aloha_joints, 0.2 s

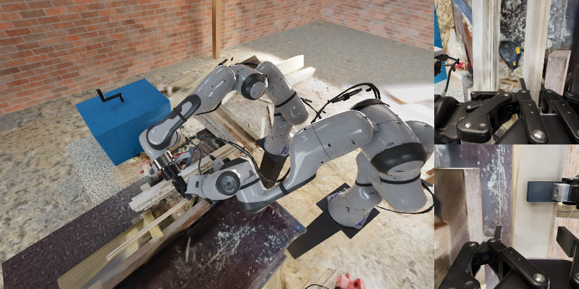R joints -19 41 14 -87 48 99 -38, 651 -127 183, -15 86 -50, -8 49 87, 78. L joints -21 24 -9 -107 -36 144 -12, 594 -137 186, 8 -49 -87, -15 85 -50, 15. Camera 736 248 967, -34 -56 -76, -86 51 0
[-0.360, 0.421, -0.152, -1.865, -0.622, 2.518, -0.206, 0.17, -0.327, 0.723, 0.240, -1.511, 0.842, 1.737, -0.660, 0.88]

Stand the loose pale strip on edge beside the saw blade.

[-0.362, 0.421, -0.150, -1.863, -0.619, 2.521, -0.210, 0.00, -0.327, 0.723, 0.240, -1.511, 0.842, 1.737, -0.660, 0.84]
